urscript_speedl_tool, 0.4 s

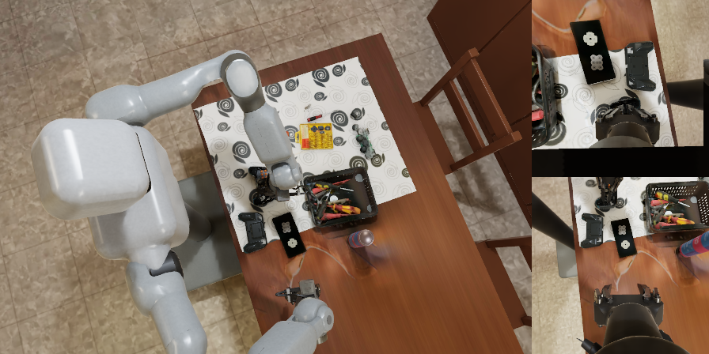R 116 1333 -78, -4 98 20, 98 0 18, 70. L -8 1432 236, -24 96 -15, -96 -26 -13, 12. Camera 1454, 0 98 22, 100 0 0

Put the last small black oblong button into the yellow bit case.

speedl(in_tool([0.000, 0.000, 0.000, 0.00, 0.00, 0.00]), a=5) # right
rq_move(54) # right
speedl(in_tool([0.001, 0.004, 0.005, 0.00, 0.01, 0.00]), a=5) # left
rq_move(219) # left
